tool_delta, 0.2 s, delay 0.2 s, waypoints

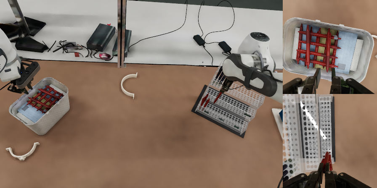R 489 848 641, 1 100 0, -51 1 -86, 9. L -449 853 586, 3 100 2, -36 3 -93, 25. Camera 1097, 7 82 57, 100 -9 0

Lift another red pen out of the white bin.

R488495527500499498492 L480496508497498505499
